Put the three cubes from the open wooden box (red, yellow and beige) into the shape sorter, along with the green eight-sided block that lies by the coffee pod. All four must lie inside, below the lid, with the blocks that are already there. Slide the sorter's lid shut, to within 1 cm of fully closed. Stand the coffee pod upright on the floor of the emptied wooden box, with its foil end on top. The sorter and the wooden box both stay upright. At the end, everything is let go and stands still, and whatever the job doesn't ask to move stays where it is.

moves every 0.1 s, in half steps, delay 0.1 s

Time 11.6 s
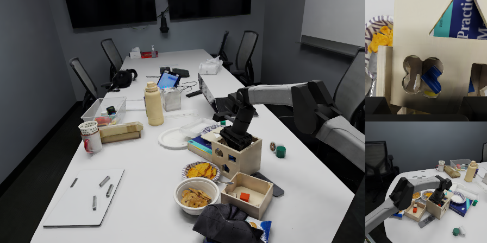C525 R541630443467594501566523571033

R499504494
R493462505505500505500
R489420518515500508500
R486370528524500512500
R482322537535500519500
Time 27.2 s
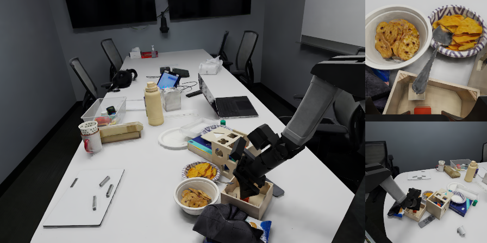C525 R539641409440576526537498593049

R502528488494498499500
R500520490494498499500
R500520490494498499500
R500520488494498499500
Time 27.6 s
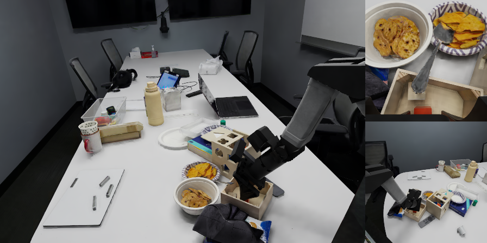C525 R539642409440576526537498593049

R500520490494498499500
R501516492
R497508496
R496500499500498502470
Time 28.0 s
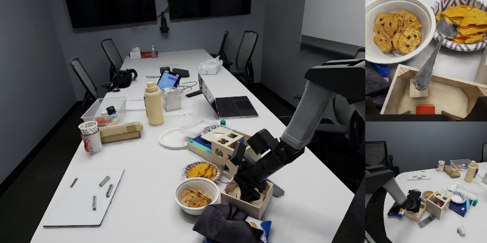C525 R539645407441577523536500593049

R496498503500500502470
R498498502500500502485
R500500502500500500494
R500500502500500500494
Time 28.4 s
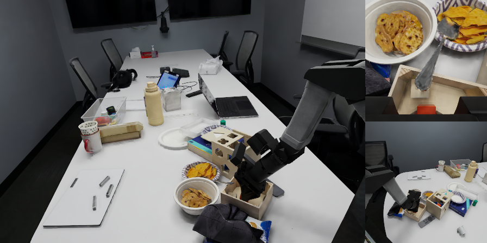C525 R539645407440577523536500593025

R500500502500500500494
R493462509505500503504
R487422518509500509500
R490374516511500508500
R489332520516502514500
R505326530510510511500
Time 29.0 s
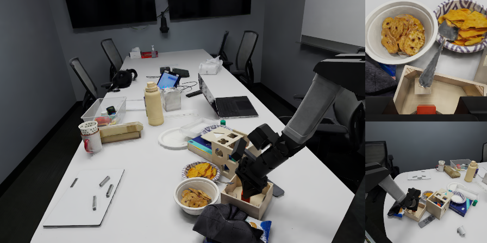C525 R540633406440577523536501593025

R522342537501516504500
R523374569492528499500
R520388604492540499500
R511394622491546491500
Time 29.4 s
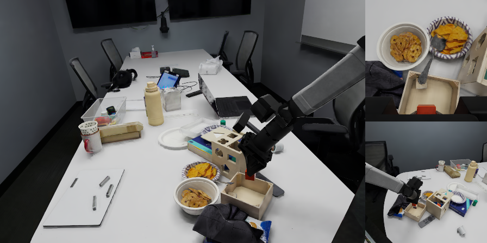C525 R543614411445580522544506590025

R513410619483550482500
R513438607478550475500
R514452603476548473500
R507478598482542478500
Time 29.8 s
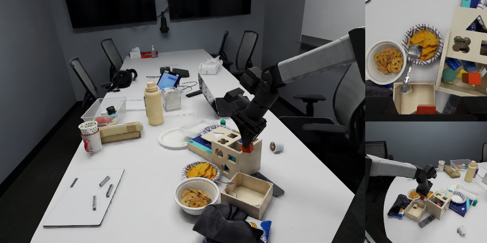C525 R544602426461591517563512577025

R501498599490538485500
R501516573496528490500
R502524554501520496500
R507512529504514497500
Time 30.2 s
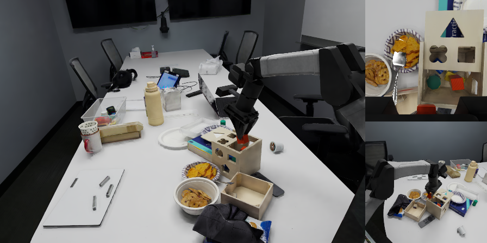C525 R542604438469594516572513568025

R507498521504510497500
R509490519506508499500
R509490519506508499500
R510492515504508497500
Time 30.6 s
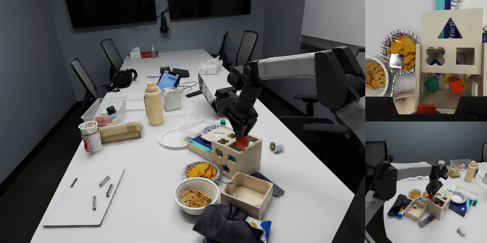C525 R541605438469594516573513567025

R510492515504508497500
R510492513504506499500
R509496509
R505498505
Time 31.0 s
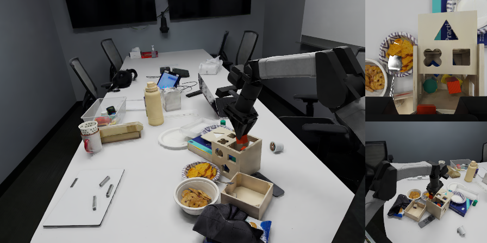C525 R542605440470594518575512566025

hold
hold
hold
hold
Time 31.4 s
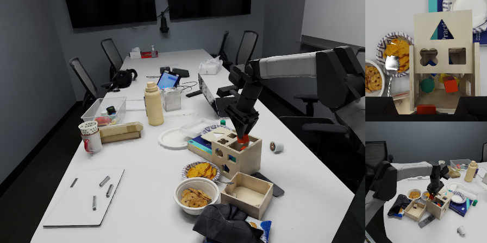C525 R543605440470594519575511565025

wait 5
R493518509
R490538516
R484572527502500502500
R482598529502500500500
R486600525500500498500
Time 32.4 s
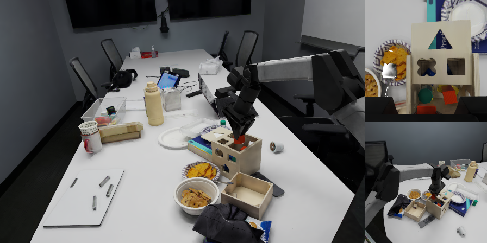C525 R539611447467591525575509566025

R492594513495500497500
R496570511498502498500
R494546513
R497522507
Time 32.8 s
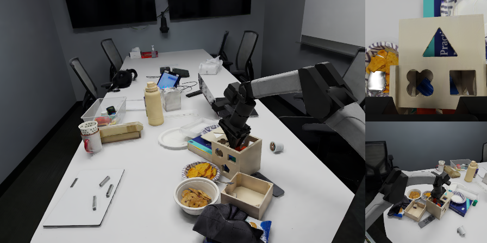C525 R538623450467591524575509565025

R500512502
R502510500
R502510500
R502510500
R502510500
R502510498
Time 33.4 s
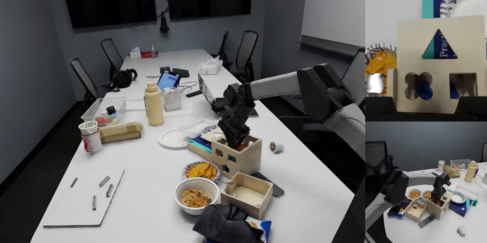C525 R537623450467591525575510565025

R502510498
R502508498500500500514
R502506498500500500508
R503504495
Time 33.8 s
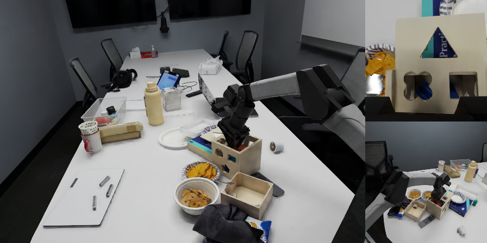C525 R537624451467591526575509565038

R505506491498500498495
R505506491498500498505
R505506491
R505502493
